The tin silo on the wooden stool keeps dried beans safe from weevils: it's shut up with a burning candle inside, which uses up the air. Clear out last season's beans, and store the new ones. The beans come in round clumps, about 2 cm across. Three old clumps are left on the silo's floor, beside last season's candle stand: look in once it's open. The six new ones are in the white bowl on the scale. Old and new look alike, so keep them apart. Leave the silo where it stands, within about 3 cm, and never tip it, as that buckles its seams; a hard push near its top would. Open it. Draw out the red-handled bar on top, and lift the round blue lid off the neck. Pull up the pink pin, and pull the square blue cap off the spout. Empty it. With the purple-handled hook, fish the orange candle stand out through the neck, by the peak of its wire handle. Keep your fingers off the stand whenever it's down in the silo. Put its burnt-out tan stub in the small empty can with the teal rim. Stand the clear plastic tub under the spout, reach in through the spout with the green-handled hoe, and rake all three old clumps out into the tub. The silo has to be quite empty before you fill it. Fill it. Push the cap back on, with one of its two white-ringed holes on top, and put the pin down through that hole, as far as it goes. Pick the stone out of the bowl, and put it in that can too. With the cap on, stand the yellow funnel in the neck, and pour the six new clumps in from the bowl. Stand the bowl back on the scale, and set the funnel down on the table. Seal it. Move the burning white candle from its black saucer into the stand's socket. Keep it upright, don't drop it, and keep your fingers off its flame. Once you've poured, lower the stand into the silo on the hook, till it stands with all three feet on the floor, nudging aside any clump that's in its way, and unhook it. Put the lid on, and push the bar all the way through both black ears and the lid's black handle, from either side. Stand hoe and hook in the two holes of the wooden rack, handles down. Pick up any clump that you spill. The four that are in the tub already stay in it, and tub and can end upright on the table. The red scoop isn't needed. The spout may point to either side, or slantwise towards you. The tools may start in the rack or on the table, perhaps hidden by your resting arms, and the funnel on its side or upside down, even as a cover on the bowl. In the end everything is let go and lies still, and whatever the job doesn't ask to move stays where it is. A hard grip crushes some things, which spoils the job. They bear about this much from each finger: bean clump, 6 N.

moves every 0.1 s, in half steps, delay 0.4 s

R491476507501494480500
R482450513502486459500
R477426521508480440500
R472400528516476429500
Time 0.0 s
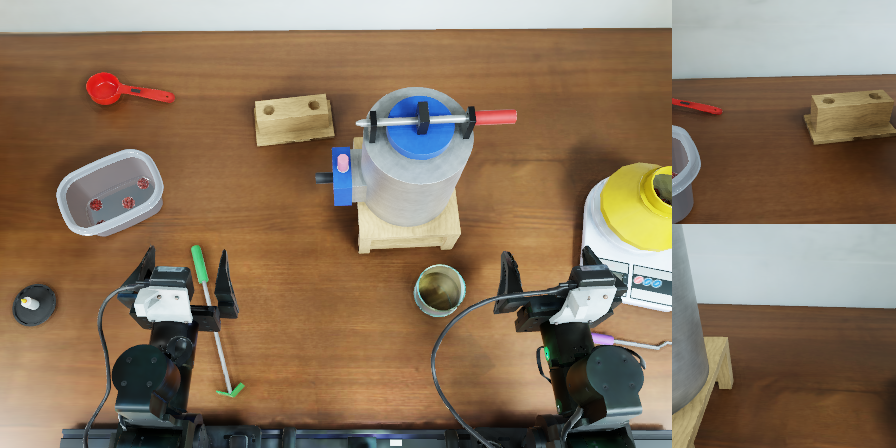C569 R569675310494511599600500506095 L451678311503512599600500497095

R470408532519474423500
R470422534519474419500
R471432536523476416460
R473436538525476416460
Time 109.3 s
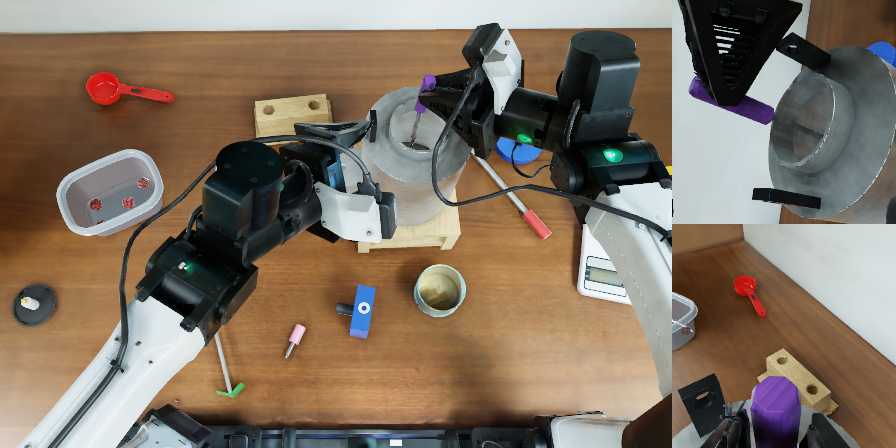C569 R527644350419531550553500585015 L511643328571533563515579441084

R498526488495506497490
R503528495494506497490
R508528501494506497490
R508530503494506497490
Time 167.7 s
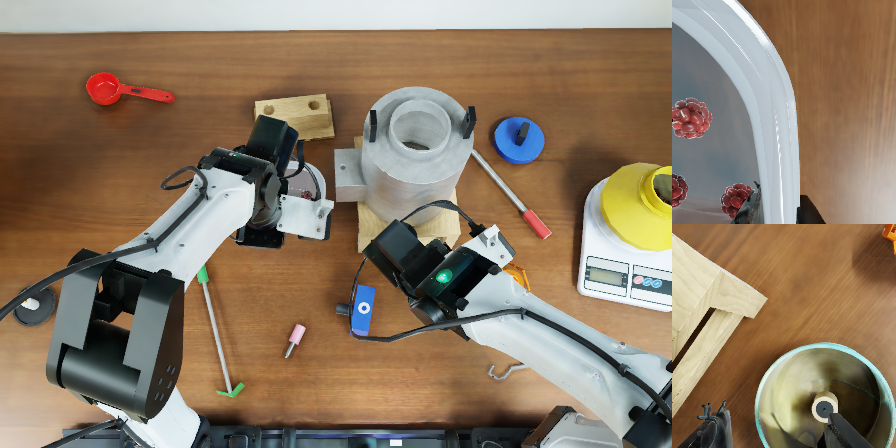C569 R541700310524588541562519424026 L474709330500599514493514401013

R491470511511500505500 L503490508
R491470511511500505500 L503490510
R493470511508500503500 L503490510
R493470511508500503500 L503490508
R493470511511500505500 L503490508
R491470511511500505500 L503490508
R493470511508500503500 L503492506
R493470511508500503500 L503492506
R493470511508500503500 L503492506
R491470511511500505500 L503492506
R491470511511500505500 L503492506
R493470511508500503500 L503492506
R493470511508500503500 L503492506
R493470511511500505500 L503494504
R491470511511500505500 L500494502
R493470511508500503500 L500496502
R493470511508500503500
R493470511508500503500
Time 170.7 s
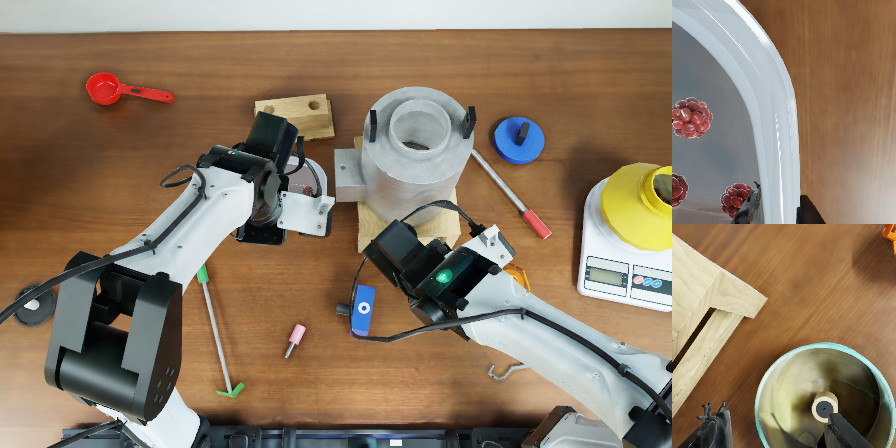C569 R541700310524588541562519424026 L474708331501599515493515401013

R493470511508500503500
R493470511511500505500 L500502500
R491470511511500505500 L500506498
R493470511508500503500 L500506498
R493470511508500503500 L500506498
R493470511510500503500 L499506496
R491470511511500505500 L499506496
R493470511508500503500 L497506494
R493470511508500503500 L497506494
R493470511510500503500 L497506494
R491470511511500505500 L497506492
R493470511511500505500 L497506492
R493470511508500503500 L497506492
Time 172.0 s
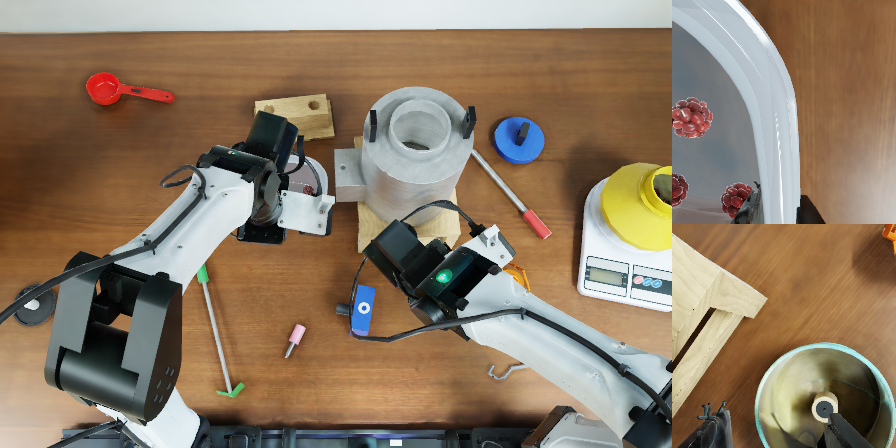C569 R541700310524588541562519424026 L475707332502599516493516402013

R493470511508500503500 L497506492
R493470511508500503500 L499508492
R491470511511500505500 L499508492
R491470511511500505500 L497508492
R493470511508500503500 L497508492
R493470511508500503500 L497508492
R493470511510500503500 L497508492
R491470511511500505500 L497508492
R493470511509500505500 L497508492
R493470511508500503500 L497506492
R493470511508500503500 L497506494
R493470511511500505500 L499504496
R491470511511500505500 L499504496
R493470511508500503500 L499504496
R493470511508500503500 L497504496
R493470511508500503500 L504504497
R491470511511500505500 L512502498
R491470511511500505500 L512502500
R493470511508500503500 L516502500
R493470511508500503500 L520502501
R493470511511500505500 L518504501
R491470511511500505500 L519504503
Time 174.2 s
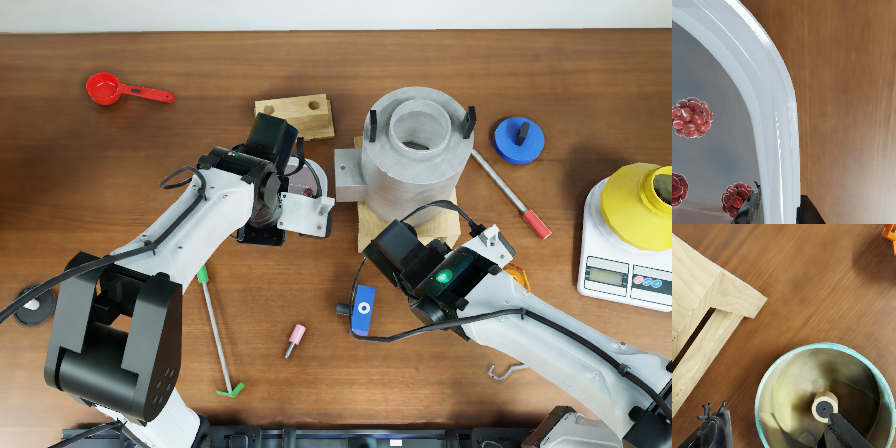C569 R541700310524588541562519424026 L475708331501599516493516401013

R493470511508500503500 L521504505
R493470511508500503500 L519504507
R493470511508500503500 L519504509
R491470511511500505500 L522504511
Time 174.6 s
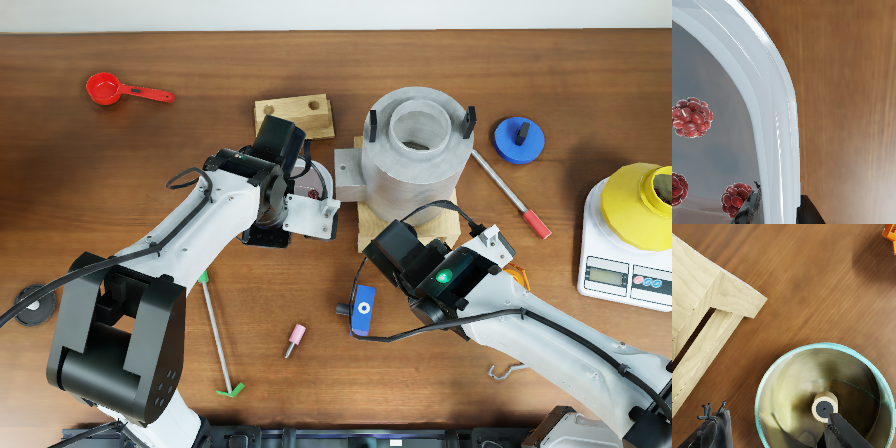C569 R541700310524588541562519424026 L477708330502599516493516401013

R491470511511500505500 L520504511
R493470511508500503500 L522506513
R493470511508500503500 L520506513
R493470511508500503500 L518506512
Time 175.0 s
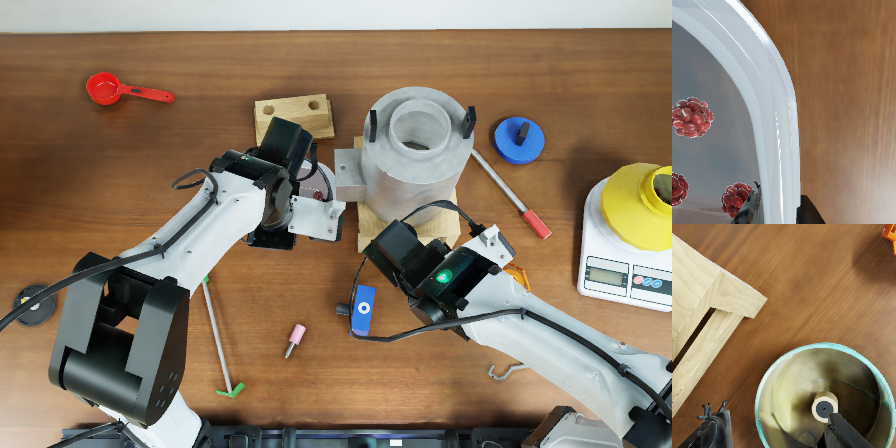C569 R541700310524588541562519424026 L479708330502599516493516402013

R491470511511500505500 L520506511
R491470511511500505500 L520508511
R493470511508500503500 L518508510
R493470511508500503500 L511508509
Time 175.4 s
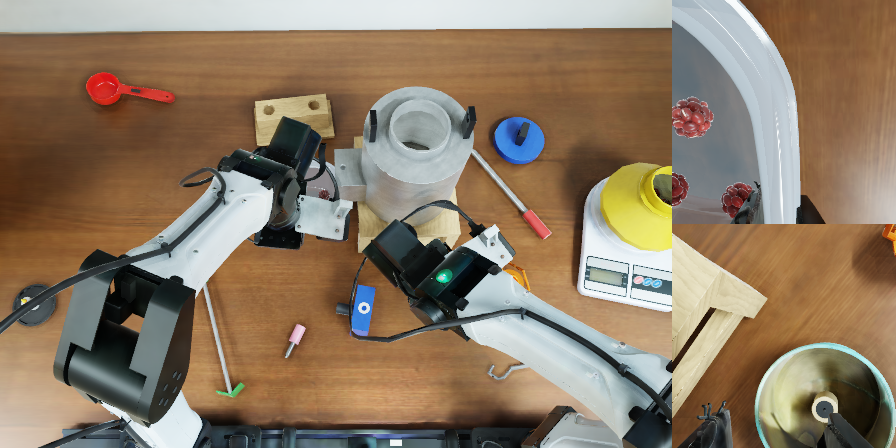C569 R541700310524588541562519424026 L481708330503599516493516402013

R493470511511500505500 L508506511
R491470511511500505500 L506506511
R493470511508500503500 L506506511
R493470511508500503500 L505506509
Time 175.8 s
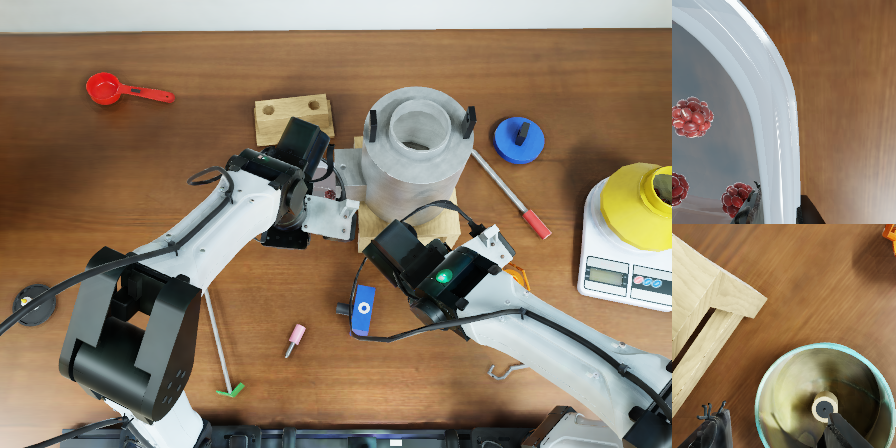C569 R541700310524588541562519424026 L484708330503599516493516402013

R493470511508500503500 L505506509
R491470511511500505500 L505506509
R491470511511500505500 L503506510
R493470511508500503500 L503506510
R493470511508500503500 L503506510
R493470511511500505500 L503506510
R491470511511500505500 L503506510
R493470511508500503500 L503506508
R493470511508500503500 L503504504
R493470511508500503500
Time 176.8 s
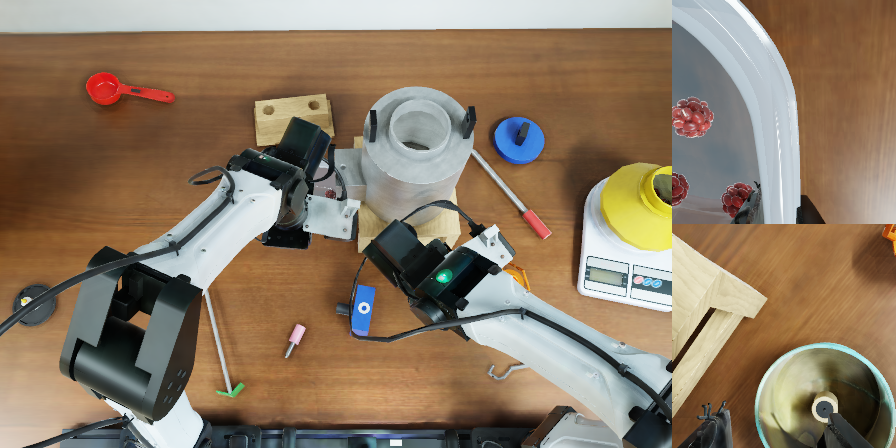C569 R541700310524588541562519424026 L484708331503599516493516402013

R491470511511500505500
R491470511511500505500
R493470511508500503500
R493470511508500503500
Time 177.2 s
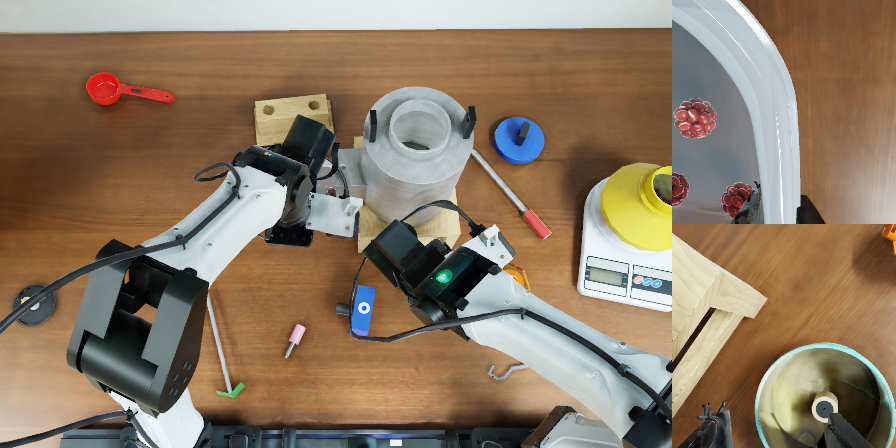C569 R541700310524588541562519424026 L484709331502599516493516401013

R493470511508500503500
R491470511511500505500
R491470511511500505500
R493470511508500503500
R493470511508500503500
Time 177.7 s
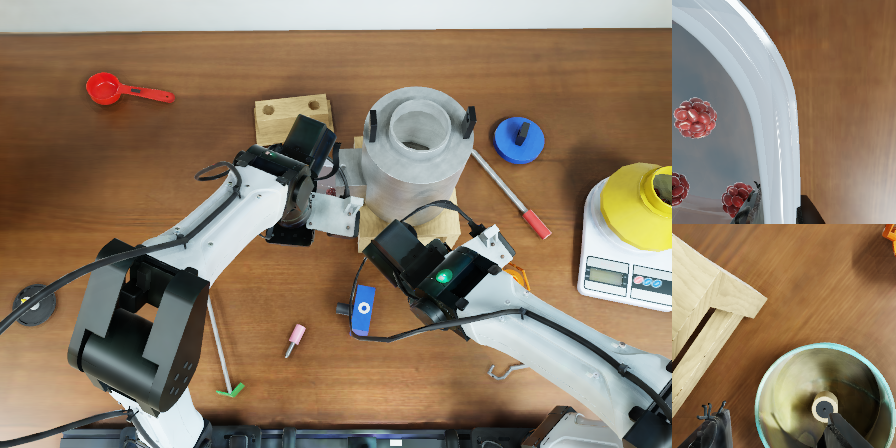C569 R541700310524588541562519424026 L484709331501599516493516401013

R493470511511500505500
R491470511511500505500 L500500500498502500533
R493470511508500503500 L500500500498502500533
R493470511508500503500 L500500500500502500523
R493470511510500503500 L498504498
R491470511511500505500 L497504496
R493470511509500505500 L497504496
R493470511508500503500 L497504496
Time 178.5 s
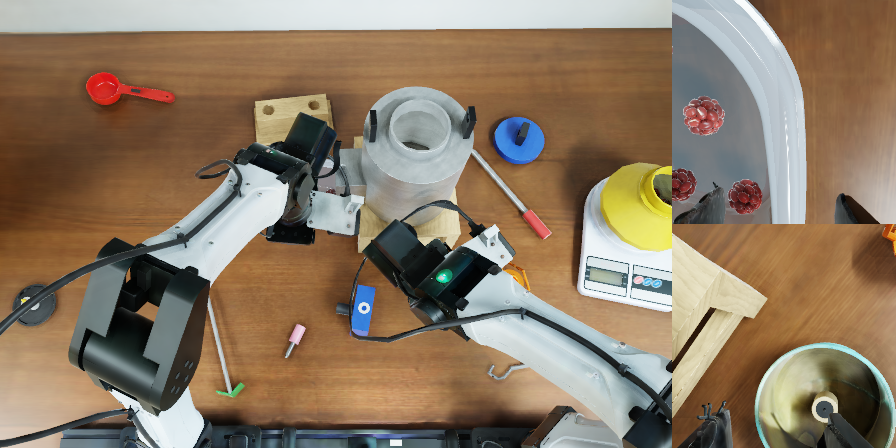C569 R541700310524588541562519424026 L485708332501599516493516401044

R493470511508500503500 L497504496
R493470511511500505500 L497478496
R491470511511500505500 L497452494502500500500
R493470511508500503500 L502428500506500497500
R493470511508500503500 L505410505511500494500
R493470511508500503500 L507400507515500492500
R491470511511500505500 L505404505515500492500
R491470511511500505500 L505434503511500494500
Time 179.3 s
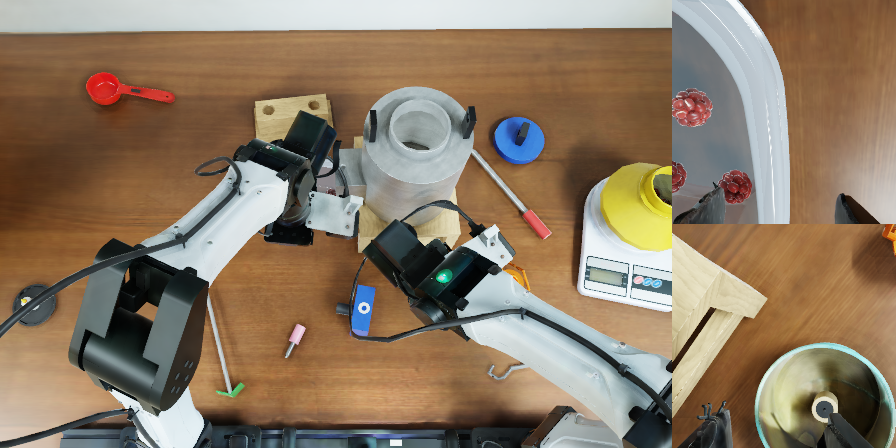C569 R541700310524588541562519424026 L484705330499599512493512401044

R493470511508500503500 L505460503509500495500
R493470511508500503500 L491462495514484486500
R493470511511500505500 L480452489520468473500
R491470511511500505500 L467438480527452462500
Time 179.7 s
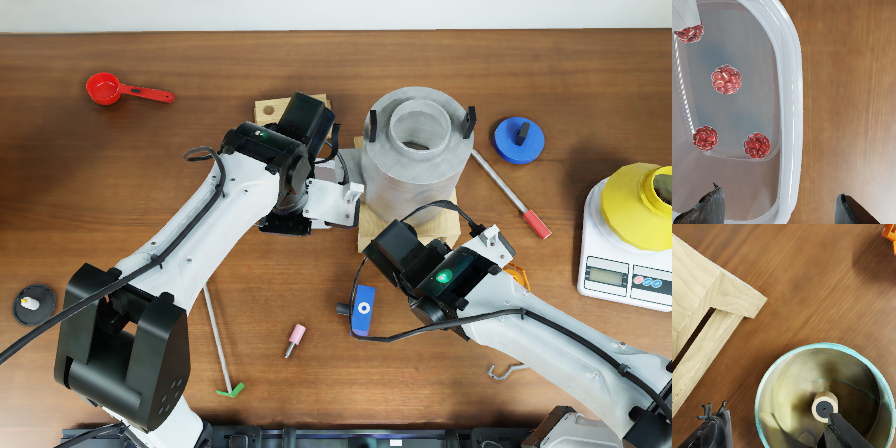C569 R541700310524588541562519424026 L484693331501599517493517402044

R493470511508500503500 L458438474526444456500
R493470511508500503500 L451440470524440452500
R493470511508500503500 L451442468521440451500
R452474507509486505500 L447438467521438449500
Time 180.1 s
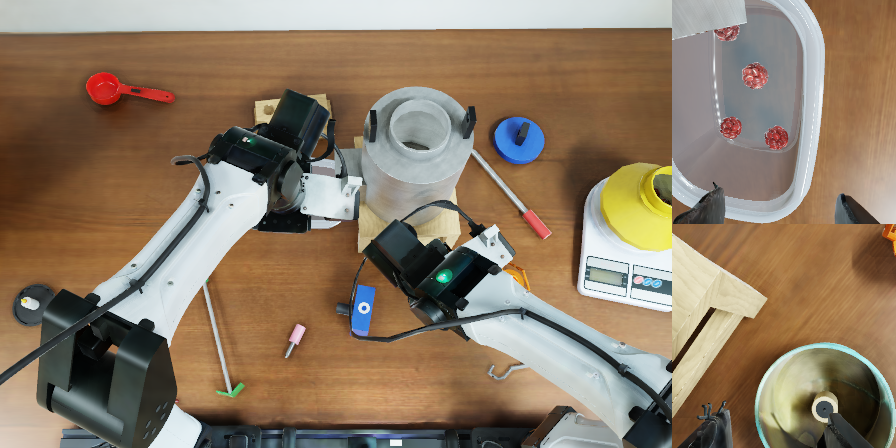C569 R541700310524588541562519424026 L483686331508596528505528404044

R413478502507470505500 L447434467521438449500
R376482497503454506500 L443430466521440449500
R360488495499448504500 L441428466523440448500
R351488491497442505500 L439428466523440448500
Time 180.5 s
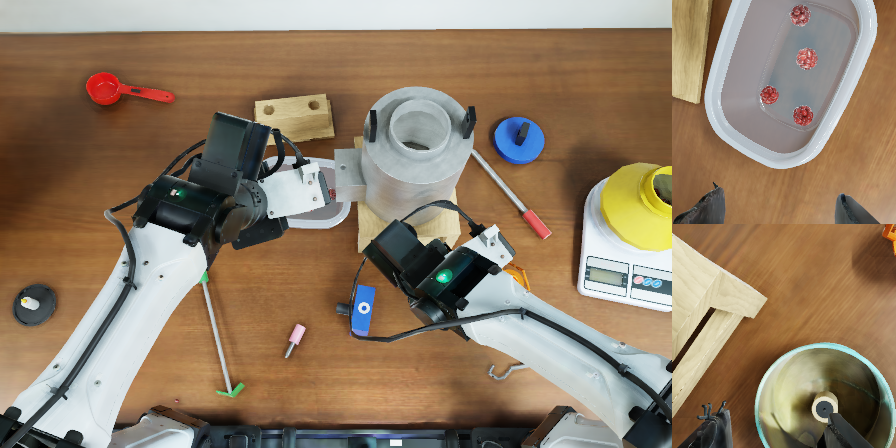C569 R540700310523588542563519424026 L475675328517586548540539417044

R345488489497440506500 L439428466523442448500
R345490487497438506508 L439430468523442446500
R344492485497438505508 L441434468523442446500
R346496485497436505500 L445440471523444446500
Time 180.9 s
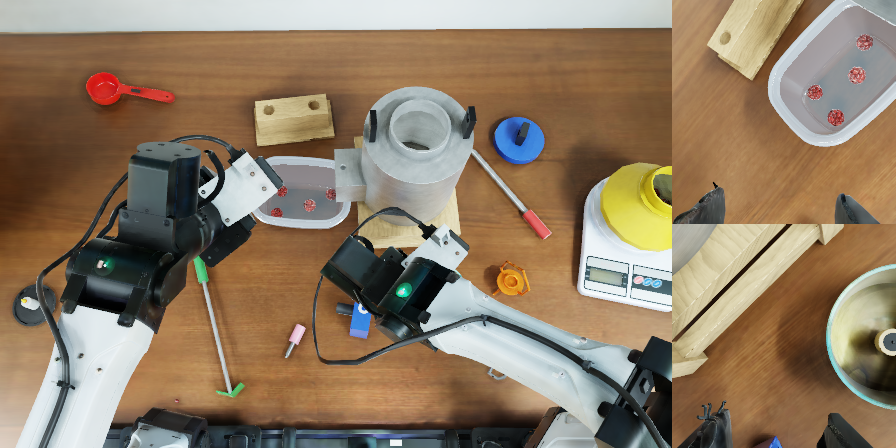C569 R520700308511588545580519443026 L465660323518572568572537441044

R344498485497436505500 L446444473525444446500
R346502485495434505500 L451452479521448451500
R344506483495432505500 L453462480518450457500
R344514485495430507500 L466482489510464470500
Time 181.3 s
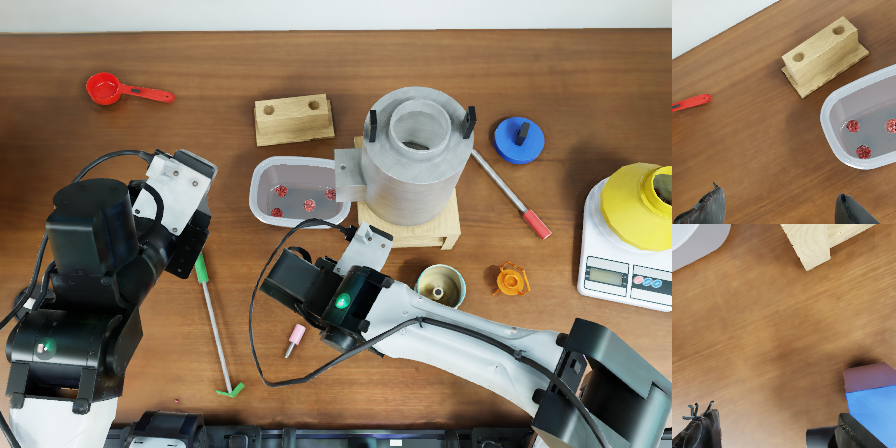C569 R496702306496590544593520469033 L455646319511555583593524472044

R346520485495430507500 L475494495505476481500
R367522486495436505500 L482500499503486490500
R385522488497442506500 L486500498503490495500
R422506489499460506500 L488500498504492497500
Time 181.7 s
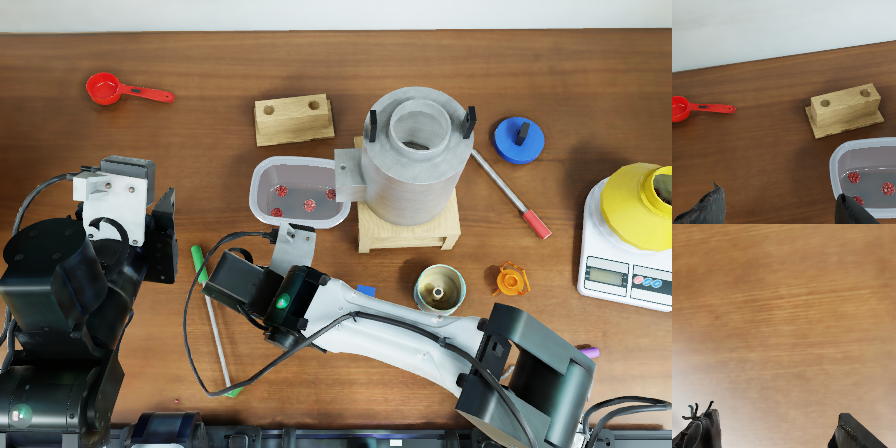C569 R473706305481591537598521498033 L450637315502544590600505495044

R452492489499474506500 L490502497504494497500
R468480490501484506500 L490502497504494499500
R475478493501490506500 L492504497
R477480495501492506500 L492506497
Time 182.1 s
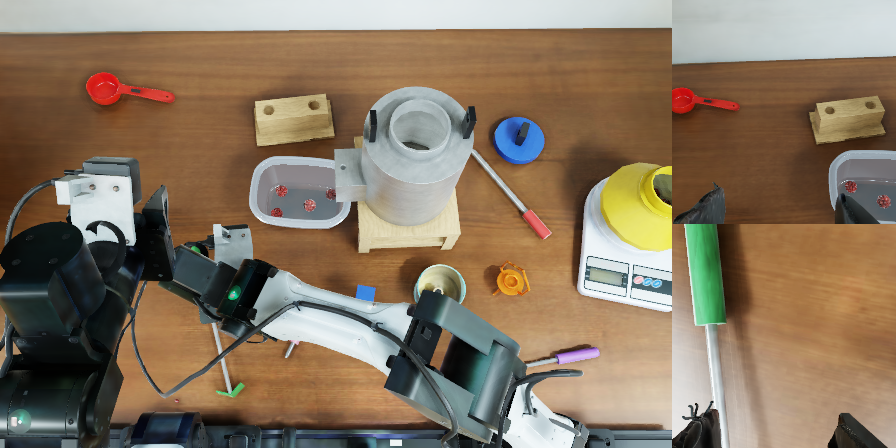C569 R456713305472592528595521524033 L449637315500543590600502499044

R479482495501494506500 L492508497
R479482495501496506500 L492508499
R479482495501496506500 L494508499
R479482495501496506500 L494508499
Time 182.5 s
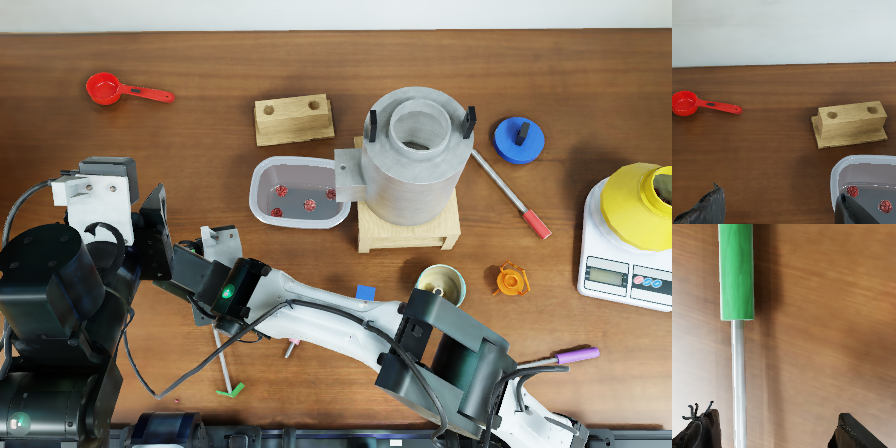C569 R455713305471592526594522528033 L449636315499542591600502500044

R479482495501496506500 L494508497
R479482495501496506500 L494508497
R479482497501496506500 L494508499
R483486496501496504500 L494508499
R492492497 L494508499
R494496499 L494508499
R495496497 L494508499
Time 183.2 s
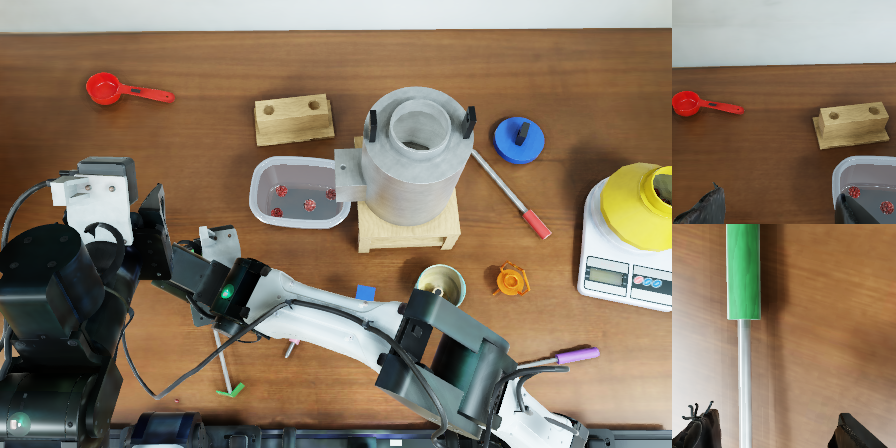C569 R454711304469592526593523529033 L448636315499542591600502500044

R496496499 L495510497
R495498497 L496508499
R495498497 L496506499
R496498499 L496504499
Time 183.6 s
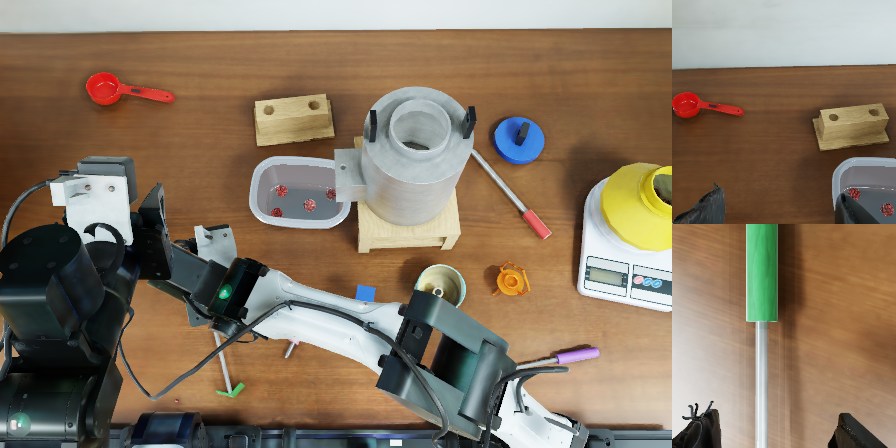C569 R453711304469591526593524529033 L448636315499542591600502500044

R496498499 L496504499
R496498499 L496502501
R496498499 L496504501
R496498499 L498504500
L498504500
L498504500
L498504500
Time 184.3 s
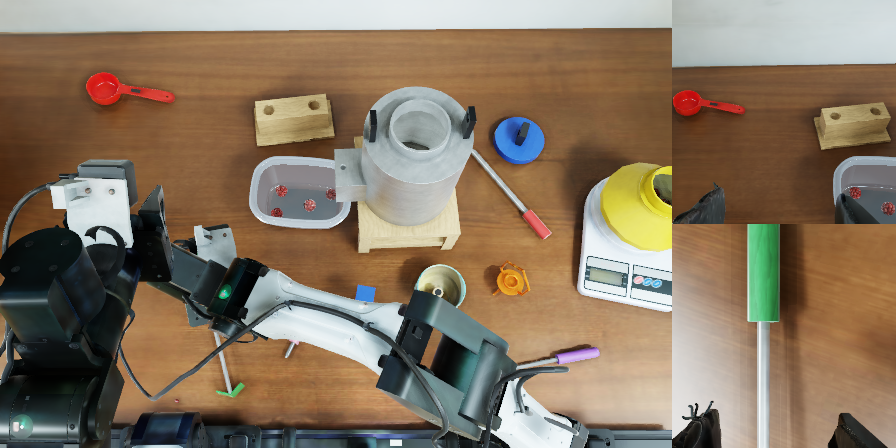C569 R453710304468591526593524529033 L448637315499542591600501501044

L498504500
hold
hold
hold
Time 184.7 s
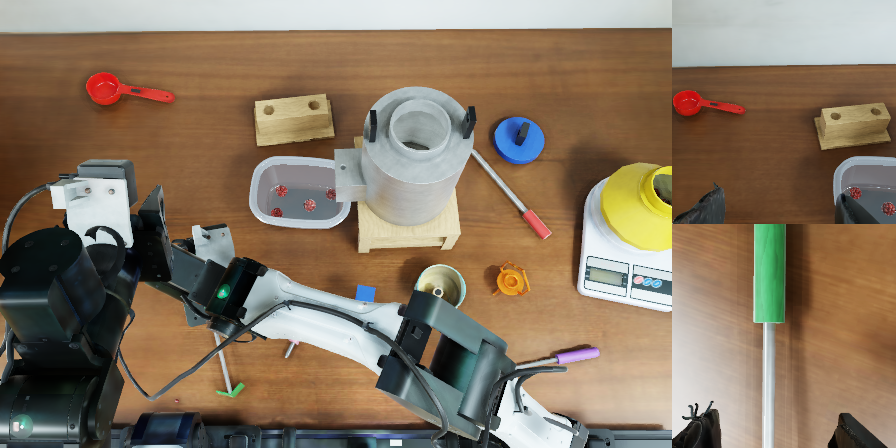C569 R452710304468591526592524530033 L448637315499542591600501501044

hold
R492514499
R484530498
R482540501
R482538504
R483528508
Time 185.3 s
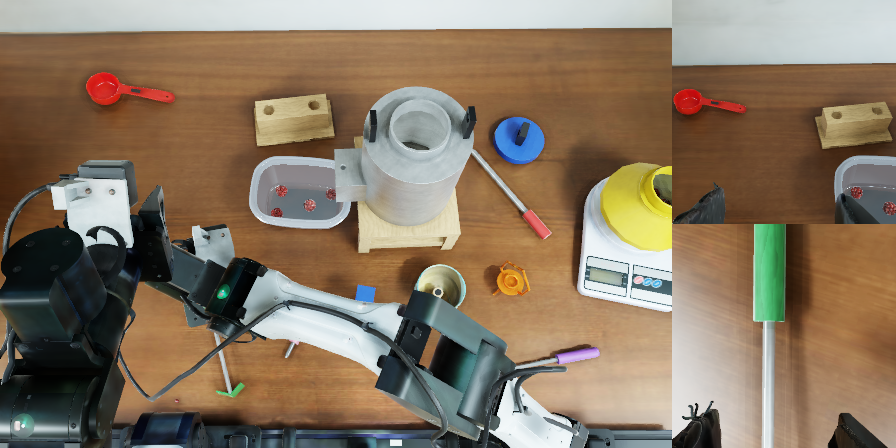C569 R452711304468591526592524530033 L448637315498542591600501501044

R485510508503504506500
R487506508503504506500
R489508508
R491514509
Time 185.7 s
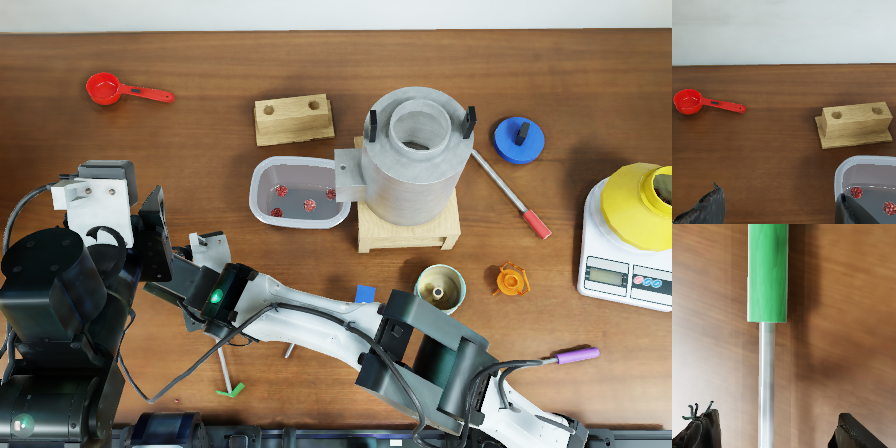C569 R450718304470592525593522531033 L448637315498542591600501501044

R491516509
R491514511
R490510512
R491504511
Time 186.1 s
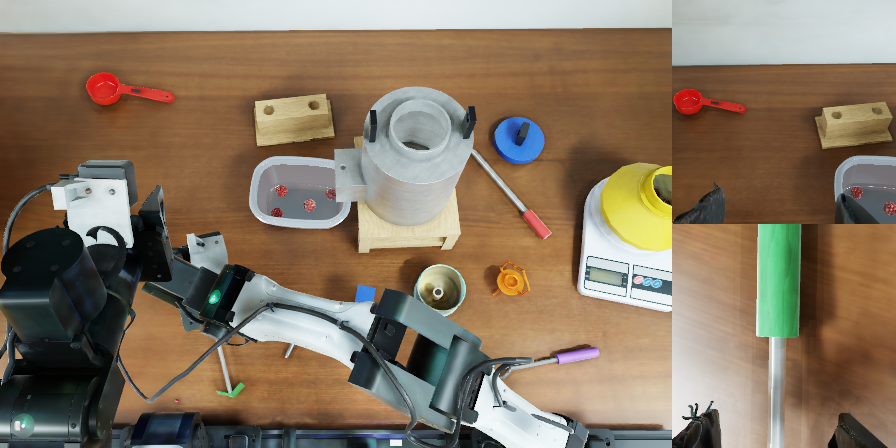C569 R449720304469592525592523531033 L448637315498542591600501501044

R495500509
R497500508
R497500508
R497502508
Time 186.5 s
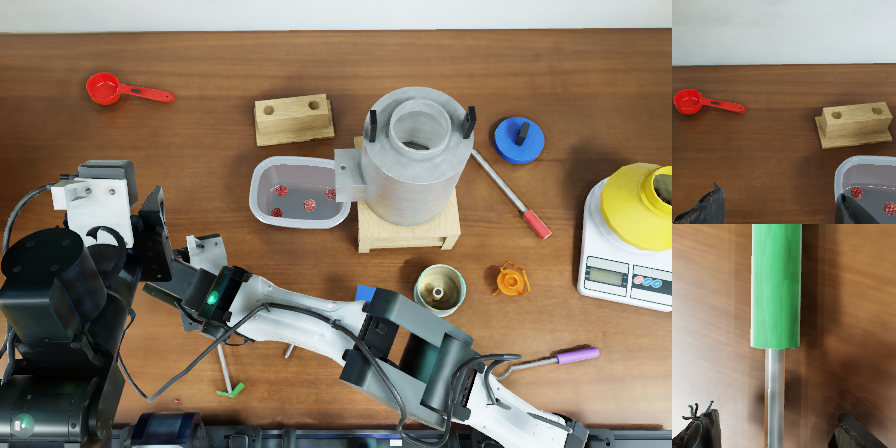C569 R448722304469592525592523531033 L448637315498542591600501501044

R497500508
R497502508
R499500508
R497500508
R499500508
R499500508
R499502508
R499502508
R499502508
R499502508
R499502508
R499500508
R499500508
R499500508
R499500508
R499500508
R499502508
R501502506
R503502506
R503502506
R503502506
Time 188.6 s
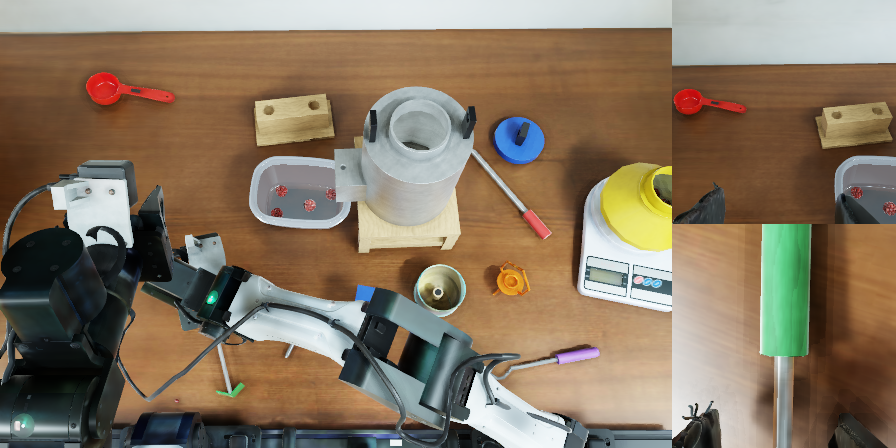C569 R447722305468591525592524531033 L448637315498542591600501501044

R503502506
R503502506
R503502506
R505502505
R505502503
R504502501
R504502501
R504502501500500498466
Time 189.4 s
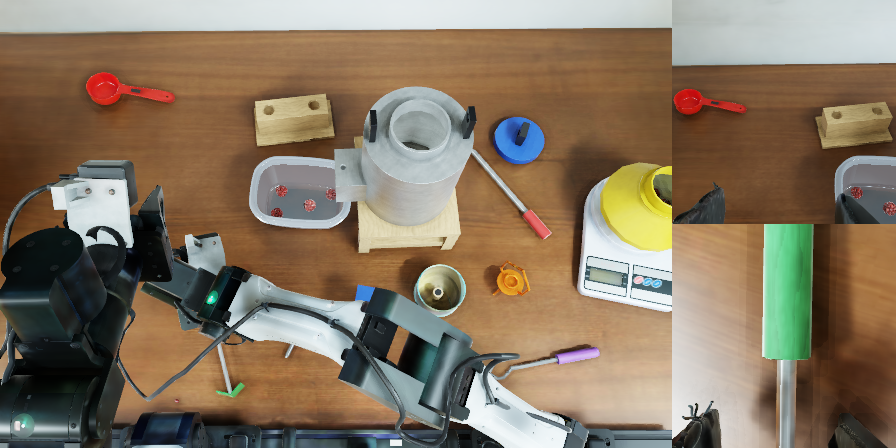C569 R447722305467591526592524530033 L448637315498542591600501501044

R504502501500500498466
R504502501500500498489
R502502500500500498495
R502502500500500498495
R502502500500500498495
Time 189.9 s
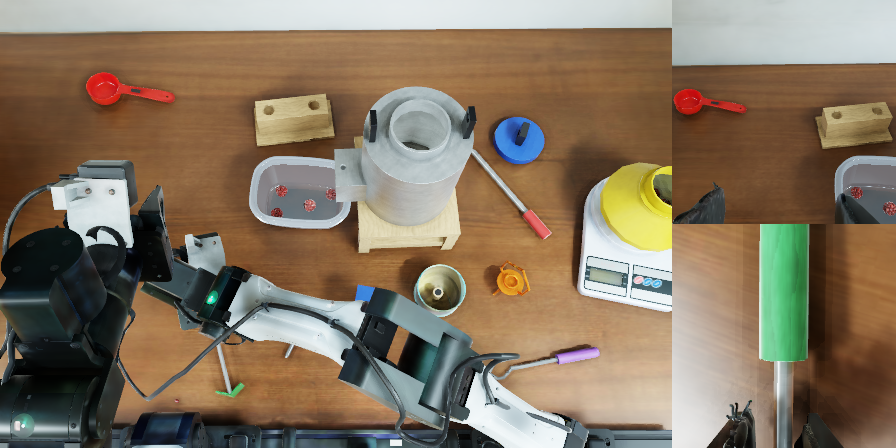C569 R447722305467591526592525530006 L448637315498542591600501501044

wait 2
R502478500
R502454500
R505430503502496500495
R501406508503490504495
R526382514506466499495
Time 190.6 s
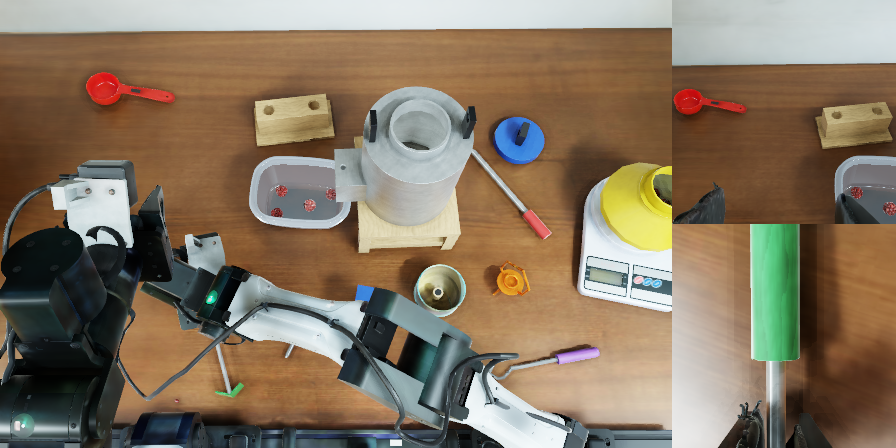C569 R447722305469591525593524530006 L448637315498542591600501501044

R548358526508444497495
R573354534510426499495
R586364536510416501495
R608396523507408495495
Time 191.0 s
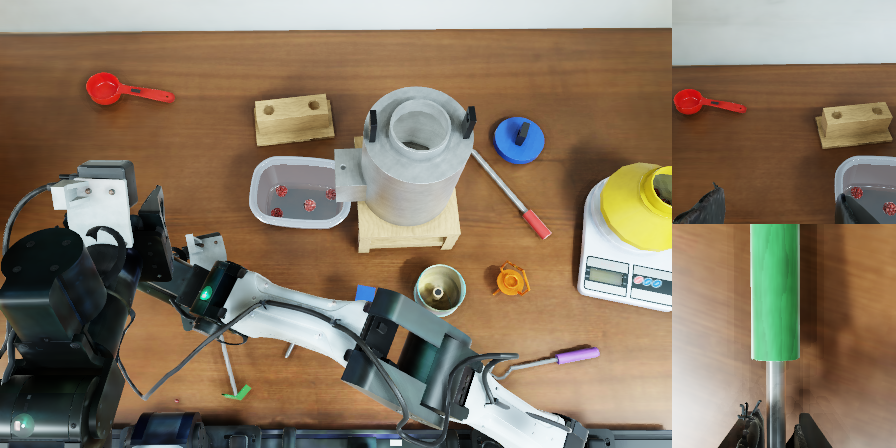C569 R452719303477595521593516533006 L448637315498542591600501501044

R625430511505404489495
R632444506503406492495 L510516501498518514500
R632440506502410498495 L520532501496534529500
R613432502501424504495 L534550497498552543500
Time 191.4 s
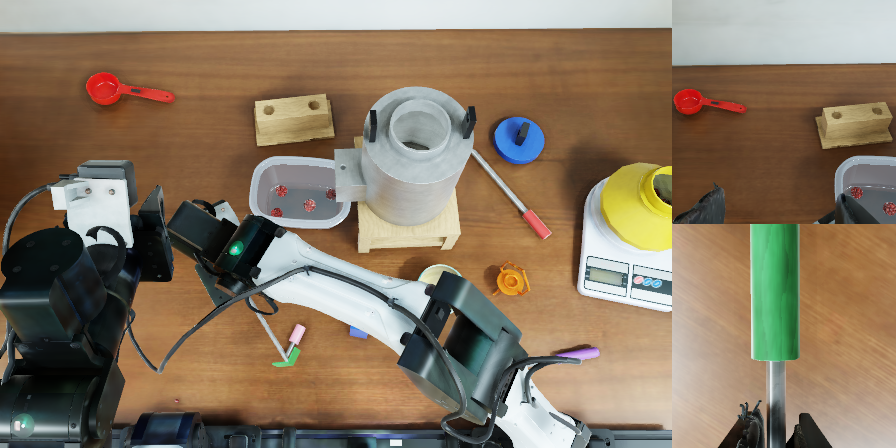C569 R466701312476596517578509561006 L448637315498542591600501501044

R593430499501434510495 L548558493501564550500
R551448489502452512495 L553562489506572556500
R522466483499468510495 L557562486508576559500
R505478477497480508495 L559566488512576559500
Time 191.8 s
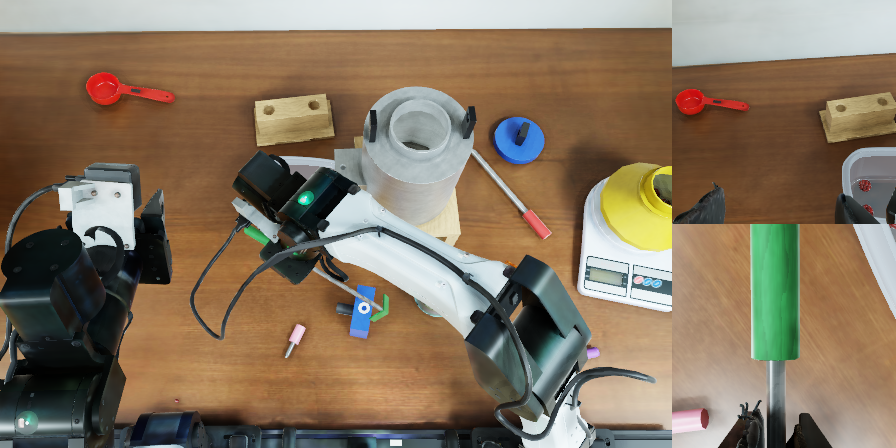C569 R489695316481598506551505586006 L448642315502543590599511493044

R503482477497486508495 L561566487516578558500
R503480481497492508495 L559570490518576558500
R503480481497494508495 L557572492520576558500
R503480481497494508495 L558572494524576557500
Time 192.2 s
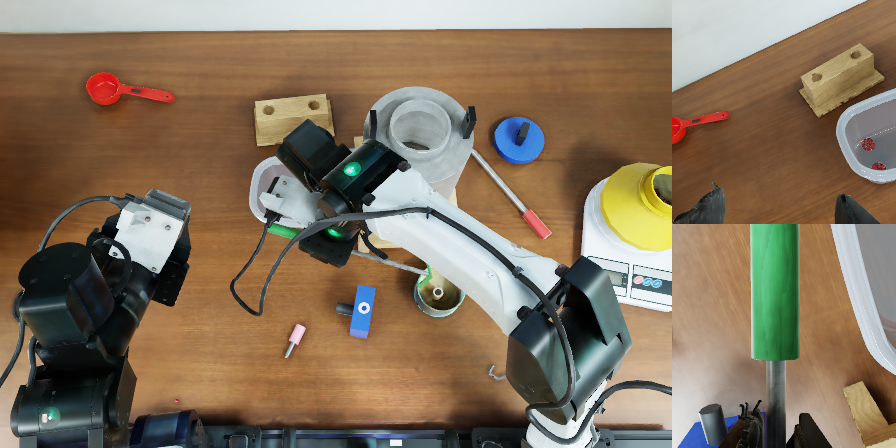C569 R495691317479598503536505593006 L454653314518544588586536464044

R503480481497494508495 L558576494524576555500
R503480481497496508495 L560582494524576553500
R504482483497496508495 L562584493524578553500
R504482483497496508495 L559576492525574547500
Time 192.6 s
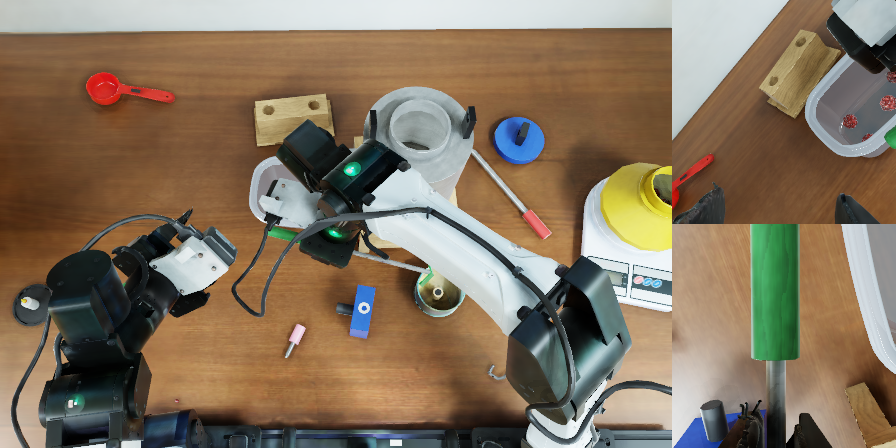C569 R495691317478598503534505594006 L460665314535545583556560444044

R504482483497496508495 L557568490524570541500
R504482483497496508495 L545542488518552526500
R504482483497496508495 L532520485510536515500
R504480487499498506495 L524504486507522507500
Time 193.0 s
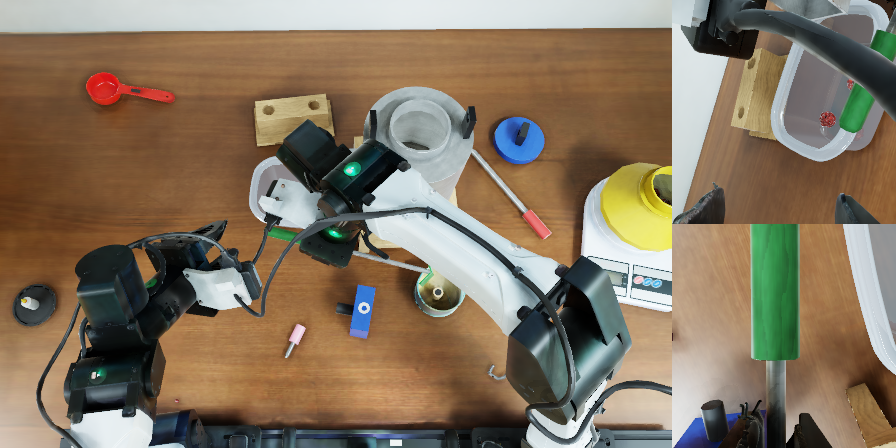C569 R494691317478598502534505594006 L466679315548548573519576438044

R501482492501498506495 L523498489506516501500
R501490496 L521498491502514500500
R503498495 L521498491502512498500
R504500497 L519498491502512498500
